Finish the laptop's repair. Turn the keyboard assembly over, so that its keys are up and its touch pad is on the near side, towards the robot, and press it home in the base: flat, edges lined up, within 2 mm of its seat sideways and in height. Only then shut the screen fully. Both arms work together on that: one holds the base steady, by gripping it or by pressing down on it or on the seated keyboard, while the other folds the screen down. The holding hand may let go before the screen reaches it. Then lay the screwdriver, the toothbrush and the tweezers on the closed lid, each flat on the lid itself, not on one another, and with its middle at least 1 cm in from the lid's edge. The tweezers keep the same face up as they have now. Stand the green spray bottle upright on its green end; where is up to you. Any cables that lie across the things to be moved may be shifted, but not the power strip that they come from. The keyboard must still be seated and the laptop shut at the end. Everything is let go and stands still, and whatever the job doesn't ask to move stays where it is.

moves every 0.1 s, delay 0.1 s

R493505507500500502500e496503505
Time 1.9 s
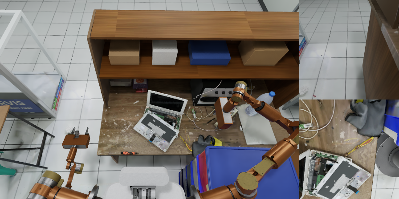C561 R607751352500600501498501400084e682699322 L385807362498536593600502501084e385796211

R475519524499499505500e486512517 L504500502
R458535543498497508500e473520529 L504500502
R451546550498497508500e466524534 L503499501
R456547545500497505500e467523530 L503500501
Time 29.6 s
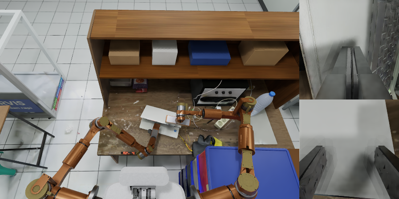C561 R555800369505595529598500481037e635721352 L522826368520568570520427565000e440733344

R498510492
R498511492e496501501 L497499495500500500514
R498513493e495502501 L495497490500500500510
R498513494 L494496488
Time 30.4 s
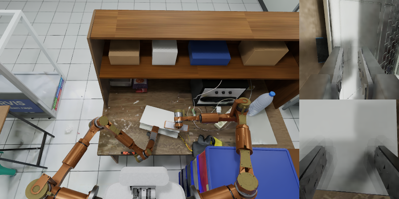C561 R553809363505595529598500481037e632726352 L519825362520569570520427566017e439733344

R499509497 L490497490500500500505
R499509497 L490496491
R499509497 L491496491
R499508497 L490497491
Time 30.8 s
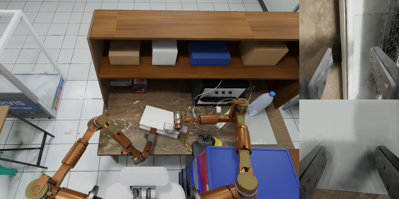C561 R553813362505595529598500481037e631728351 L515823358520569570520427566029e437733345

R499506497e497498501 L493498494e492506501
R499505498e497497501 L492496499500500500516e489504503
R500505499 L489495501500500500516
R500506499 L487493503
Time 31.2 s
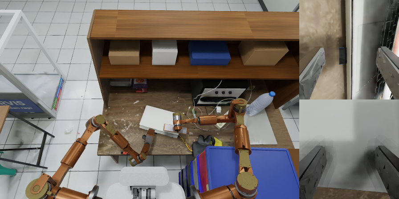C561 R553816361505596529598500481037e630728351 L511822356520569570520427566043e433734346

R499507499 L488493503
R499507498 L488493503
R500506498 L488493503
R500506499 L488493503
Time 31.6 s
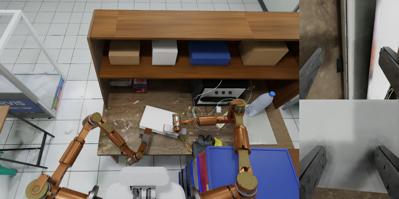C561 R552818361505595529598500481037e630730351 L506819357520569570521427566045e429732349

R500506499 L490494503
R500503499 L494496502
R500502499500500500495 L495496502
R499503499500500500495 L495495503
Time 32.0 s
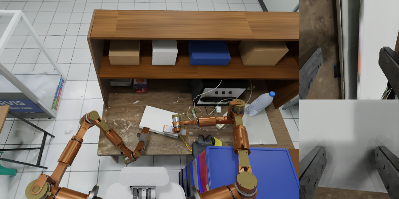C561 R552820360505595529598500481036e630731351 L503817358520569570521427566045e425730350

R499504499 L494494504
R500503499 L495495503e490501502
R500503500 L495496503e490503502
R500502500 L495497502
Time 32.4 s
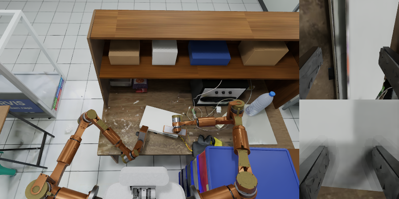C561 R552821360505595529598500481033e629731351 L501815360520568570520427565045e422729351

R500502499e498497502 L496496502
R500502499 L497496502
R500502500 L497497502
R500502500 L497497502
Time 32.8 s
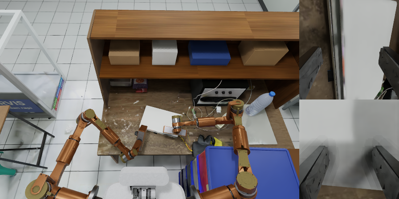C561 R552822360505596529598500481033e629731351 L499814360520569570520427566045e420729352

L497498501
R500501500 L498498501
R499501500 L498498502
L498498502
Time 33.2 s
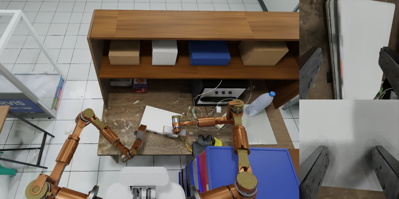C561 R552823360505595529598500481033e629731351 L498813361520569570520427566045e419728352

R500501500 L498498501
L498498501e495503500
R500501500 L499498501e495504500
R500502499 L498499501
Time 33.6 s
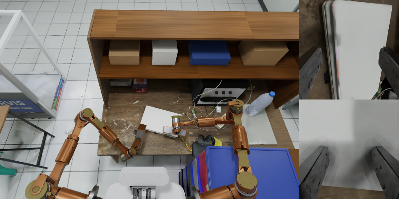C561 R552823360505595529598500481033e629731351 L497812361520568570520427565045e418728353

L498499501
L498499501
R500501500 L498498501
L498498501
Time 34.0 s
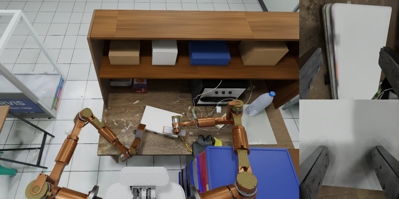C561 R552823360505595529598500481033e629732351 L497811362520569570520427566045e417728353

R500502500 L499498501
hold
hold
hold
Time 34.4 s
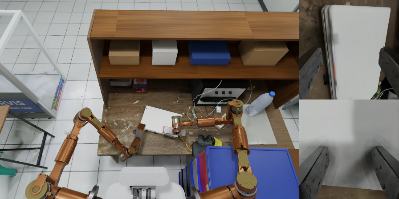C561 R552824360505595529598500481033e629732351 L496811362520568570520427565045e416728353

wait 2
R500501500
R500502500
R500502500
hold
R500502500
R500502500
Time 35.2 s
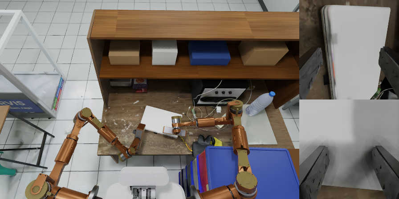C561 R552825360505595529598500481033e629732351 L496811362520568570520427565045e416728353

R500502500
R500500500
R500500500
R500500500
R500499500
R501498499
hold
R500476500
R500452500
R499466502
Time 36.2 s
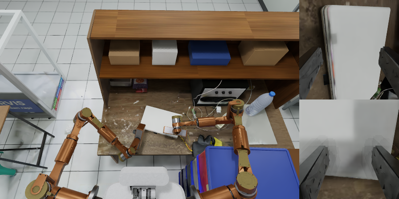C561 R552815359505596529598500481033e629729351 L496811362520568570520427565045e416728353

R500490501
R500500500
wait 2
L497502498498499501500e498499501
L489508492493498502500e492498502
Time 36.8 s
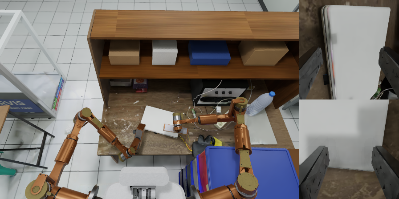C561 R552812359505595529598501481033e630725352 L496811362520569570520428566045e415728353

L480515484486496502500e485498503
L472519476481494503500e478497504
L468519467477493503500e475496504
L467516458474492503500e472495504
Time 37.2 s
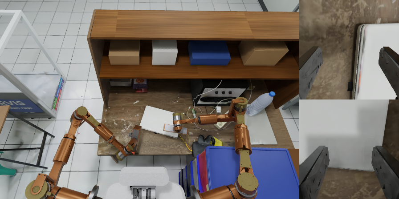C561 R552812359505595529598501481033e630725352 L487817353513584554518445582045e409727354

L468511452473492502500e471495503
L472505450474493500500e470495502
L477499451476493500500e472496501
L482495457480493500500e477497500
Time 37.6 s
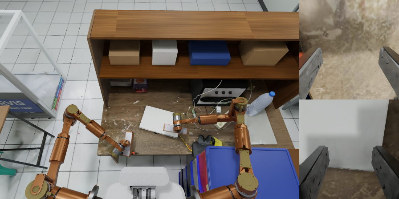C561 R552812359505595529598501481033e630725352 L474821333506598519509481598045e398725356

L488494467485495499500e482497500
L493495481491497499500e488497500
L497498493496499500500e495499500
hold
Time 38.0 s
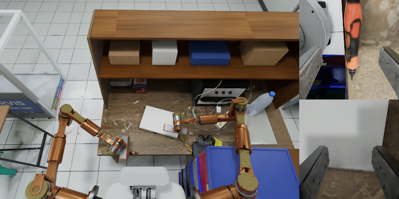C561 R552812359505595529598501481033e630725352 L470819321506600500503500600045e391724356

hold
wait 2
L501506501
L501512501
L501514502
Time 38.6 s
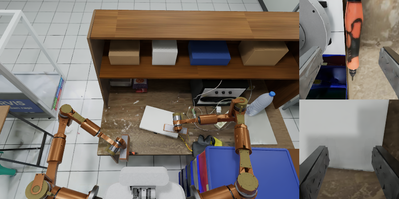C561 R552812359505595529598501481033e630725352 L470820321507600500503500600045e391725355

L500512501500499500500
L500512501
L501513501
L501514502
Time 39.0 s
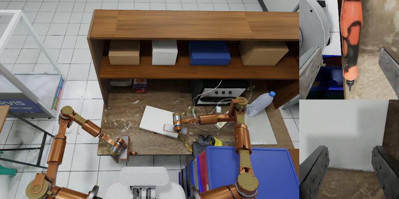C561 R552812359505595529598501481033e630725352 L470825322507600500502500600045e391728355

L501512502
L500511500
L500511499
L500507499500500500484
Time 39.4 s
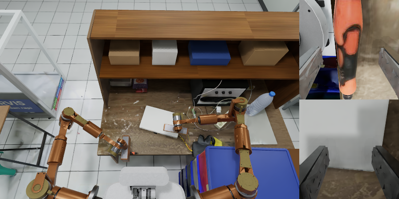C561 R552812359505595529598501481033e630725352 L471830323507600500502500600045e391731354

L500502500500500500484
L500499501500499500478
L500499500500499500482
L500498500500500500493
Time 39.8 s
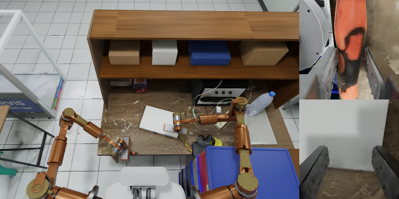C561 R552812359505595529598501481033e630725352 L471831323507600500501500600018e392732354

L500497500
L500476499e501479505
L500455500e500465508
L501469503501500499506
